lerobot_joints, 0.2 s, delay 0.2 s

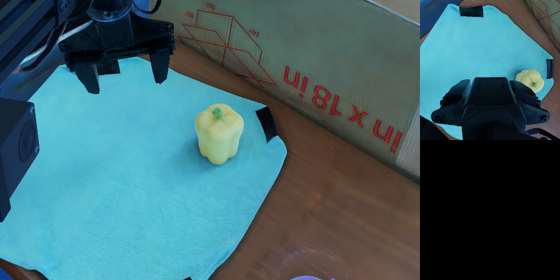R joints 31 13 3 -1 64 -21, 317 193 122, 15 8 -98, 79 -61 7, 52. Camera 31 -179 581, 47 43 -77, 68 -73 0
{"j1.pos": 31.5, "j2.pos": 12.9, "j3.pos": 3.0, "j4.pos": -0.9, "j5.pos": 64.0, "j6.pos": -21.2, "grip.pos": 100}

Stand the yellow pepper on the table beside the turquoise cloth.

{"j1.pos": 24.3, "j2.pos": 19.2, "j3.pos": -6.4, "j4.pos": 1.1, "j5.pos": 72.0, "j6.pos": -42.1, "grip.pos": 100}
